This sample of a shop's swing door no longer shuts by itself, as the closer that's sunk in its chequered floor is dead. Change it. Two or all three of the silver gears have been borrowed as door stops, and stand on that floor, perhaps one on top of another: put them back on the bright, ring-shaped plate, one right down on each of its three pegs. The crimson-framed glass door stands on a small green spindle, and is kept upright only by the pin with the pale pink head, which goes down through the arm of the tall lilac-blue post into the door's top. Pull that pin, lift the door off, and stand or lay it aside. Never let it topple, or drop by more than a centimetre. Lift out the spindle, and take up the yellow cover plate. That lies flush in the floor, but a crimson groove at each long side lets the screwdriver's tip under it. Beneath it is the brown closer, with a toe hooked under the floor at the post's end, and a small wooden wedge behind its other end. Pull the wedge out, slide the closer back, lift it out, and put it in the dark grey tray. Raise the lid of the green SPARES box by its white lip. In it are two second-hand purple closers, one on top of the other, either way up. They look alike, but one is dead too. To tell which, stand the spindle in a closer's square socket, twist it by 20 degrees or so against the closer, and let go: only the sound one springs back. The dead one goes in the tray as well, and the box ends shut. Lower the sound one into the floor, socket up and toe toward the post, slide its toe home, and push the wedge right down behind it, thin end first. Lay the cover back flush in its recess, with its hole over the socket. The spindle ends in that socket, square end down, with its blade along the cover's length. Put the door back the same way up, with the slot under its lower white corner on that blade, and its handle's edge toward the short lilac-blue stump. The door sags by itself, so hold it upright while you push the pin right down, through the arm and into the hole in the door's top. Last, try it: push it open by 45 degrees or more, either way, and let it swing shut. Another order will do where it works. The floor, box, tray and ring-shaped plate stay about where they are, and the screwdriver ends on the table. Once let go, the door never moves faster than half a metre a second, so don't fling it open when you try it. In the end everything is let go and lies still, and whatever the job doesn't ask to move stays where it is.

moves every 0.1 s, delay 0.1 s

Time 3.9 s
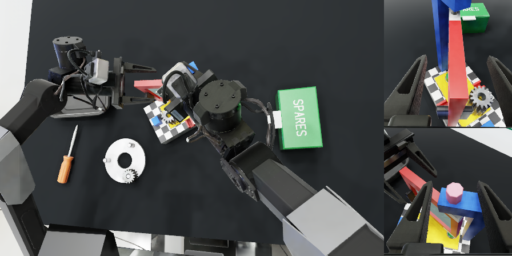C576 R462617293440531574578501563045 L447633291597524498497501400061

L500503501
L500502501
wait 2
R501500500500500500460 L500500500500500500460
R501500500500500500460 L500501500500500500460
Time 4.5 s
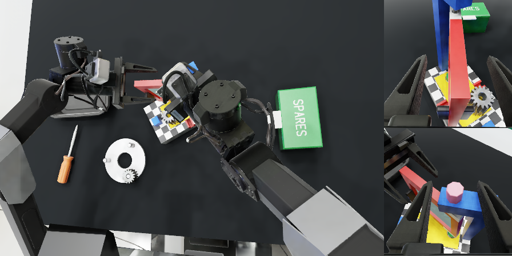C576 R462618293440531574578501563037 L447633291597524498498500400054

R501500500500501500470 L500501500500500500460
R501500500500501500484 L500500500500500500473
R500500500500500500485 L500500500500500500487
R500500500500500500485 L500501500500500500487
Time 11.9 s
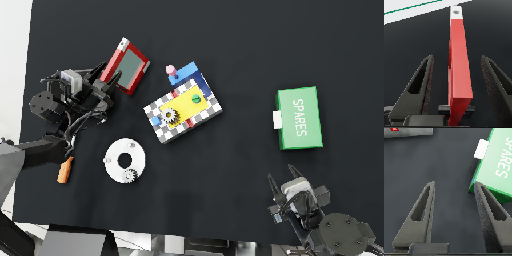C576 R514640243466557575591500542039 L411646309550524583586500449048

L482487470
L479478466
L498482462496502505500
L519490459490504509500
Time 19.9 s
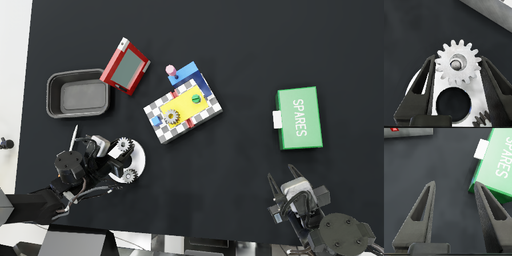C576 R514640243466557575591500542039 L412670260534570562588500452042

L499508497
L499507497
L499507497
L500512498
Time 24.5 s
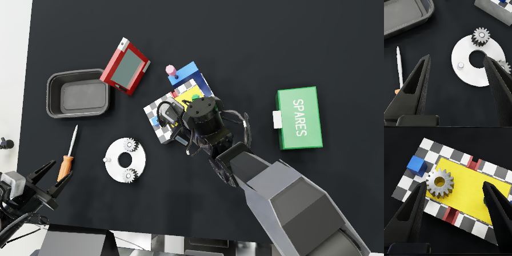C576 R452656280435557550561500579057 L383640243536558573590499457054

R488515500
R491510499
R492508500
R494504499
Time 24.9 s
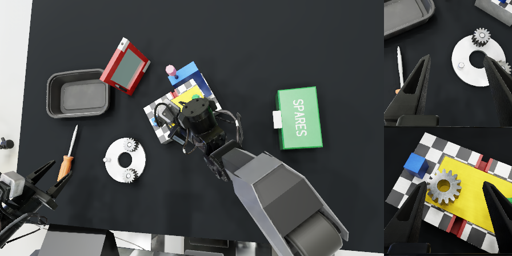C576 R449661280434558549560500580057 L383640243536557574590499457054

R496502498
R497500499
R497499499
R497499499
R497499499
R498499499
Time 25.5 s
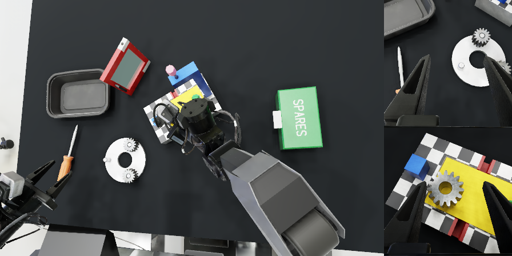C576 R448662280434557548559500580057 L383640243536557574590499457054

hold
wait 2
R496508498
R492516496
R494520496
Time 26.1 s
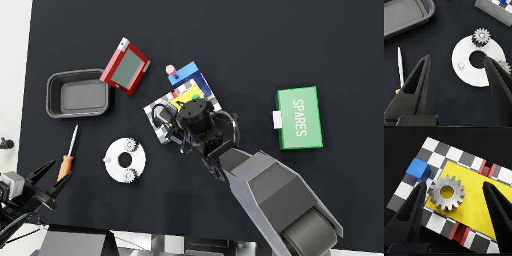C576 R446662281433556549559500580057 L383640243536557574590499457054

R498521496
R501511498
R502505499
R502502500
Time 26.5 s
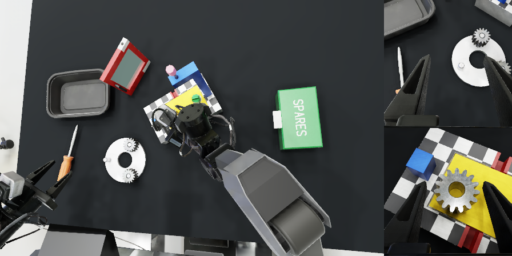C576 R445668279434557548559500581057 L383640243536557574590499457054

R502501501
R502501501
R502501501
hold
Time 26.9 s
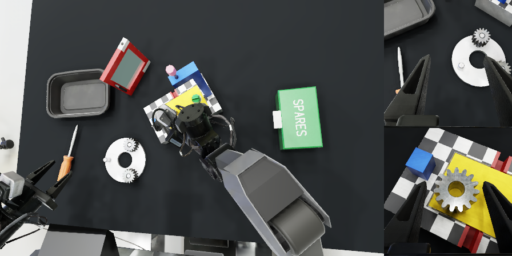C576 R445668279434557549559500581057 L383640243536557574590499457054

hold
hold
hold
R500500500499500500460
R500500500499500500460
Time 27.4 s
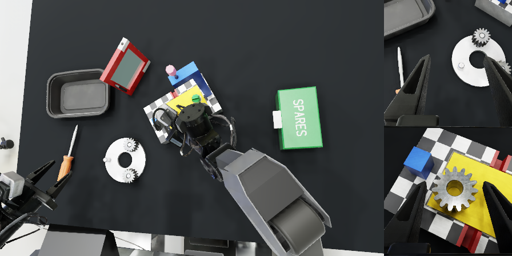C576 R445668279434557549559500581050 L383640243536557574590499457054

R500500500500500500460
R500500500500500500460
R500500500500500500460
R500499500500500501460
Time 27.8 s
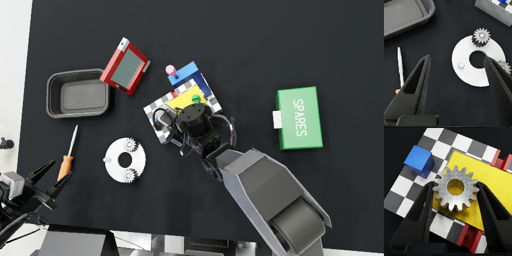C576 R445669279434557548559500581042 L383640243536557574590499457054

R500493500 L483500498500491500500
R499485500 L466500496500482500500
R495471495 L457500496501477502500
R489454494501499503490 L459502496500477503500
R464455482502496504490 L469502496500483502500
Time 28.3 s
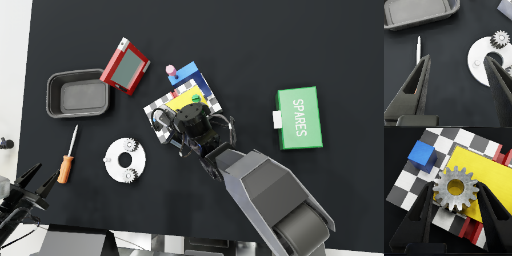C576 R445666277435561546558501581042 L372639242520557580597499477054

R446468472502495502490 L479501497500489501500
R433490461500493501490 L488501498500493501500
R429503458499492501490 L495501499
R432509459499493500490
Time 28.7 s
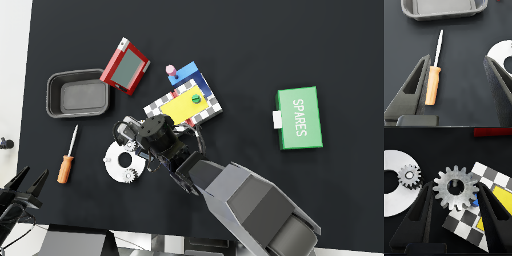C576 R427656268432559543554500584042 L365639242508557582599500490054

R434508461500494501490
R441504466501495502490
R447502469501496502490
R460507476501497502490
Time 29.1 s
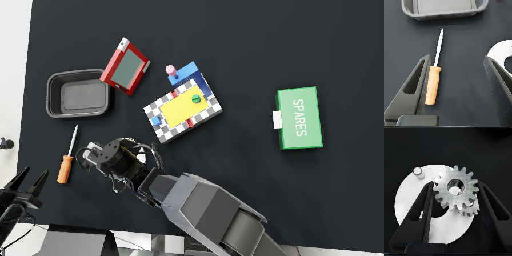C576 R404661254430561538548500588042 L365639241508557582600500490054

R469510482501498503490
R481511491
R487507496
R490502498
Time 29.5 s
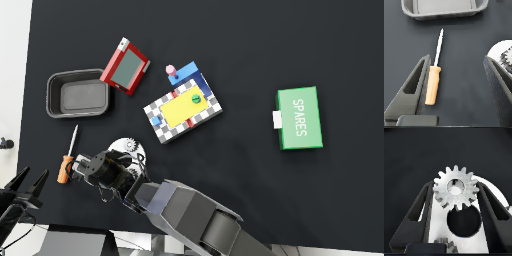C576 R394668248429560536545500589042 L365639241508557582600500490054

R491500499
R493497500
R495494500
R497491501
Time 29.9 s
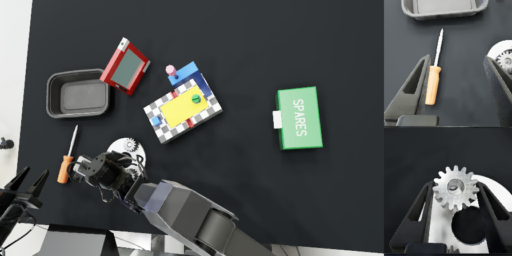C576 R392671248429560536545500589042 L365639241508557582600500490054

R497490502
R497490502
R497492501
R498493500
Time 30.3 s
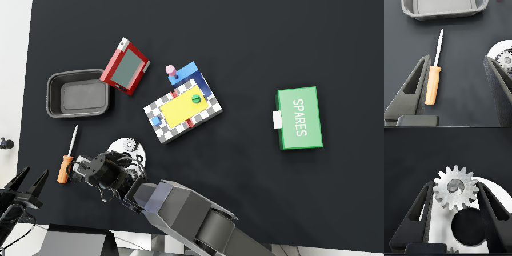C576 R392669248428559537545500589042 L365639241508557582600500490054

R499496500
hold
hold
hold
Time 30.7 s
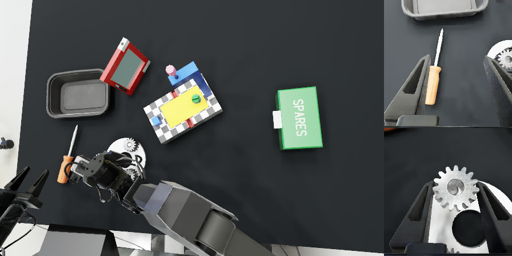C576 R392668248428558537546500589042 L365639241508557582600500490054

R498502500
R495504501
R496507500
R499511498
R501511498
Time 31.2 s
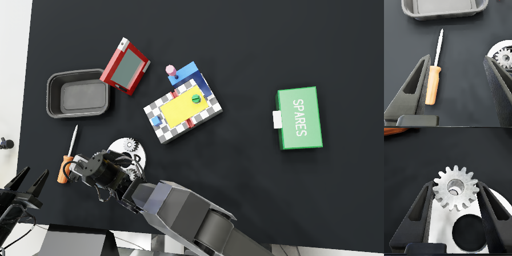C576 R390668249427558537546500589042 L365639241508557582600500490054

R502509499
R502509500
R502509501
R501514501
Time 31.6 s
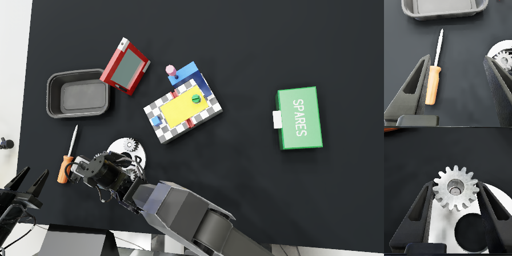C576 R390670248427558537546500589042 L365639241508557582600500490054

R501518501
R501520500
R501519499
R501512500
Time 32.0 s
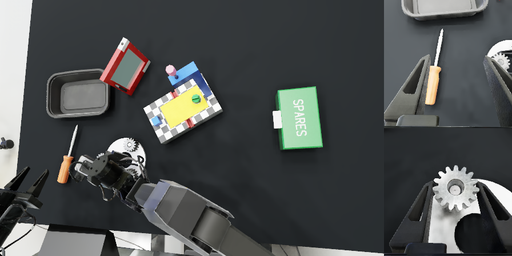C576 R390674248428558538547500588042 L365639241508557582600500490054

R501507500
R501505500
R501504501
R501504501
R501504500
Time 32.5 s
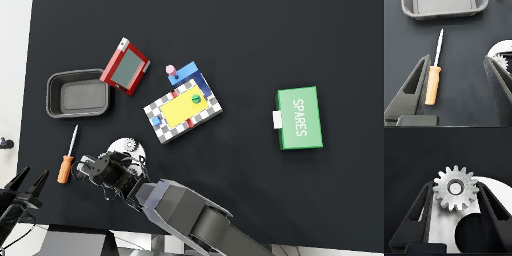C576 R390676248428558538546501589042 L365639241508557582600500490054

R500503500
R500502499
hold
hold
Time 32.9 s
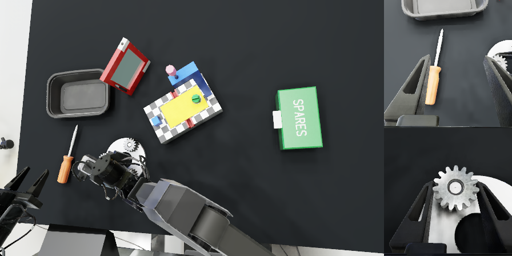C576 R390676248428558537546501589042 L365639241508557582600500490054

hold
R501500500500500500514
R500500500500500500513
R500500500500500500510
R501502499
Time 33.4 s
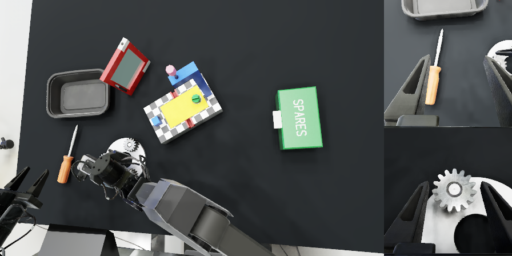C576 R390676249427558538546501589052 L365639241508557582600500490054

R501503499
R500502499
R500492499
R500484499
R513473503501502497500
R525467505501504495500
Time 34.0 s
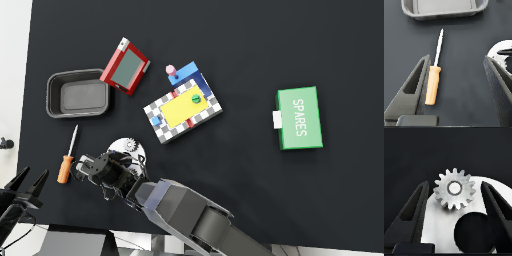C576 R391673248429559537546500589053 L365639241508557582600500490054

R549473508502506491500
R566482510503508488500
R575488511503509487500
R577488514504510488500
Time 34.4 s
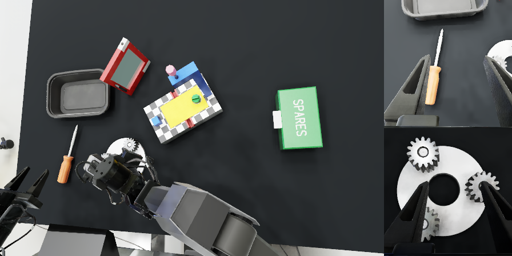C576 R410666250441568544552490585053 L365639241508557582600500490054

R577488514505510488500
R576489512506510488500
R576489512506511489500
R577490511505511489500
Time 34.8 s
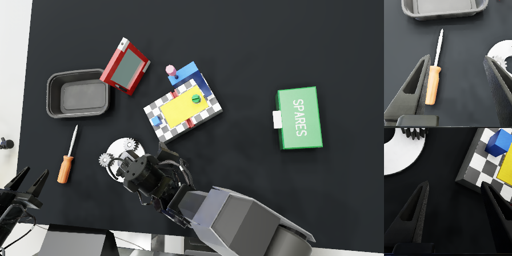C576 R440663254460573555560475576053 L365639241508557582600500490054

R577490511505511489500
R577489511506511489500
R577489511506512489500
R578489510507513489500
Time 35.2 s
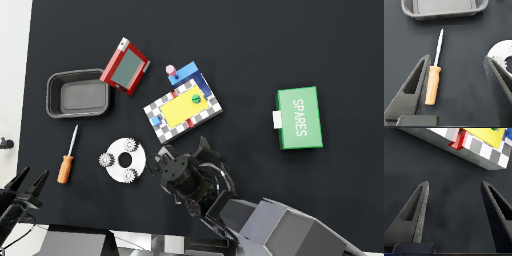C576 R469660258481574565564459565053 L365639241508557582600500490054

R576490510507513488500
R575492509506513488500
R568492508505513489500
R562492507505513490500
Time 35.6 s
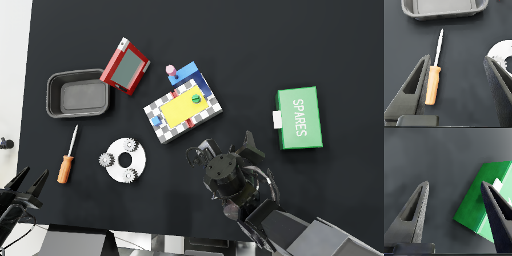C576 R501657262507569572564442549053 L365639241508557582600500490054

R549496508504510492500
R541500508503509493500
R525505509501505496500
R512509510
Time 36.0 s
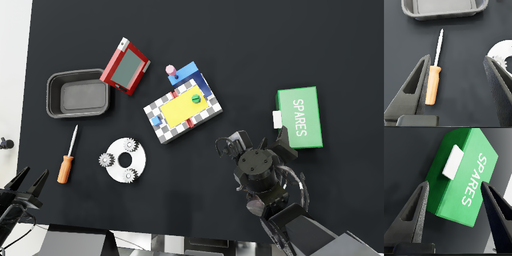C576 R516656265520564574564434540053 L365639241508557582600500490054

R506510510
R504511508
R502507504
R501503502
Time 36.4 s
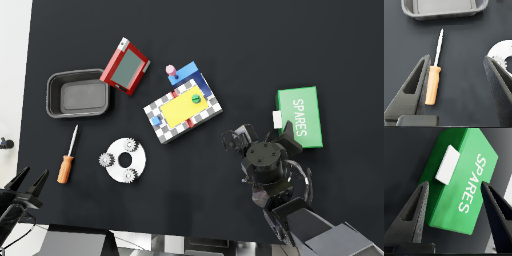C576 R518659268521564574564434540053 L365639241508557582600500490054

hold
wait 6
R503507506
R505513512
R507512514500502502500
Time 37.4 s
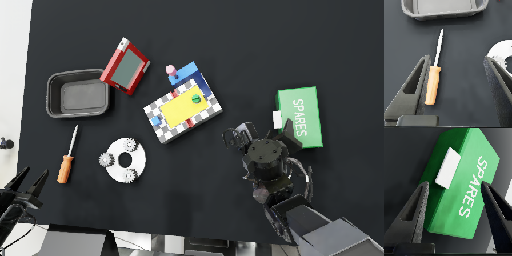C576 R518660270521564574564434540053 L365639241508557582600500490054

R506507513501503504500
R508485508503506511500
R509468502505509518500
R516457500506510521500
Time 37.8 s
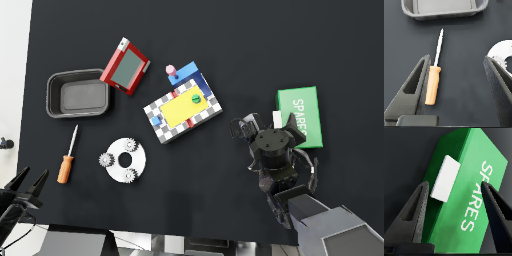C576 R520662273517567572572442537053 L365639241508557582600500490054

R522454502507510521500
R531458502506511520500
R537462502506512520500
R544471502504513519500
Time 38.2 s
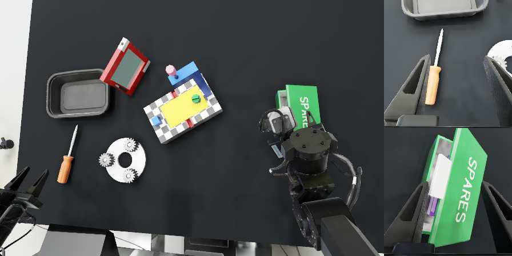C576 R526648273503567574591468526053 L365639241508557582600500490054

R547478502503513518500
R549487502501513517500
R549494501500512516500
R547502501499508509500
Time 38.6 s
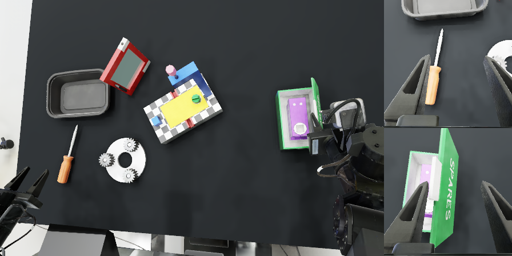C576 R542640274494564577599495512053 L365639241508557582600500490054

R545507501499505502500
R534509501499504500500
R524509501
R512505501
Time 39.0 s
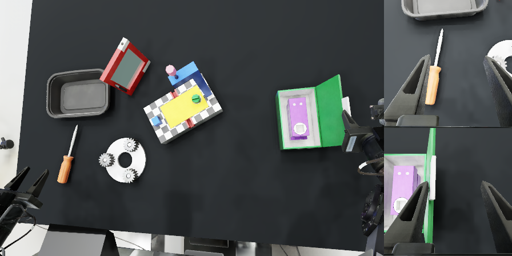C576 R556642274494564577600501506053 L365639241508557582600500490054

R505502500
hold
hold
hold
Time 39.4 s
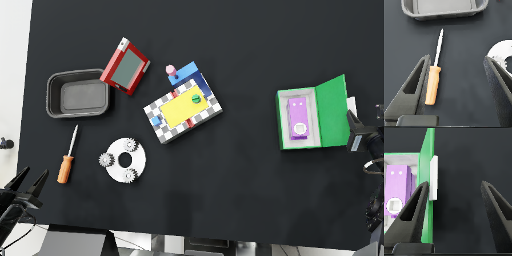C576 R557643274495564576600501506053 L365639241508557582600500490054

R501493492
R502486483
R492482484494500496500
R480479489489499492500
R461486503482495489500
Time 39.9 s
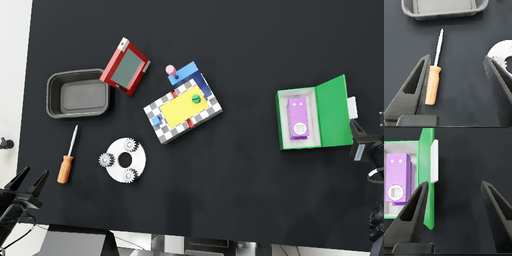C576 R557640269498570571600498505053 L365639241508557582600500490054

R449496512475493486500
R447517516474494495500
R453537515474498503500
R466547510477503507500
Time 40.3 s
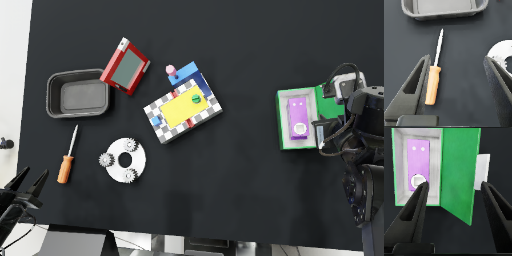C576 R542640272507588546599487511053 L365639241508557582600500490054

R472545510483505511500
R482536506489504508500
R488529505494501504500
R491519504
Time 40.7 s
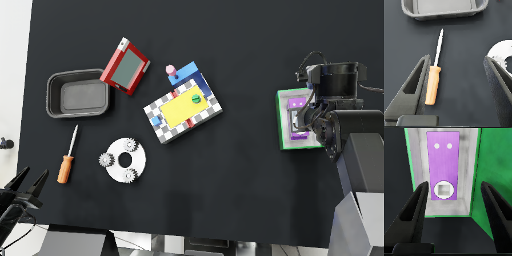C576 R533656275500596526600498506053 L365639241508557582600500490054

R493514503
R494511502
R494510502
R495507501
